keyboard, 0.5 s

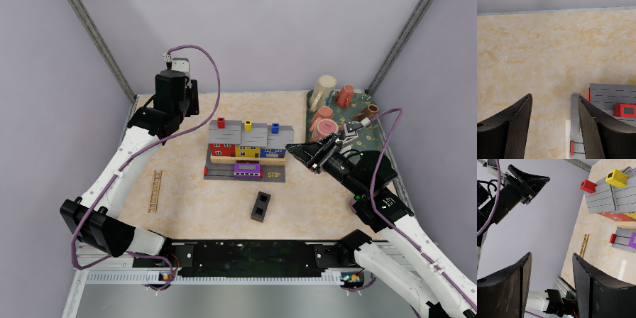R 130 541 339, -66 1 75, 31 91 26, 42. L -186 556 531, -3 45 89, 100 6 1, 46. Camera 863, -3 87 50, 100 3 0

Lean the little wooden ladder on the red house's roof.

R> x1 L> a87 f85 s34 k11 q3 j1
